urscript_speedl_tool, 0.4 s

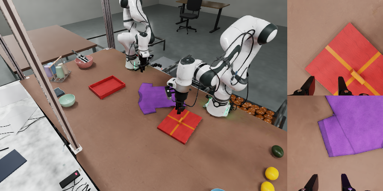R -10 811 1347, -2 100 1, -43 0 -90, 37. L 218 726 714, 0 100 0, -9 0 100, 37. Camera 972, 0 64 76, 100 0 0

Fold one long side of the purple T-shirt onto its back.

speedl(in_tool([0.069, -0.035, 0.048, -0.02, 0.00, -0.28]), a=5) # right
rq_move(152) # right
speedl(in_tool([0.000, 0.001, 0.000, 0.00, 0.00, 0.00]), a=5) # left
rq_move(151) # left
